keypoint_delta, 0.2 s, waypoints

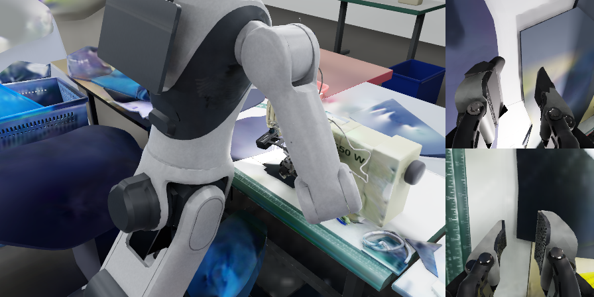R 203 740 1075, -13 86 49, 72 -26 65, 28. L 313 746 1379, 50 83 -24, 54 -52 -66, 27. Camera 796, 0 52 86, 100 0 0

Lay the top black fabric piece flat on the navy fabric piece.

R500500500 L510497491504502505497504511
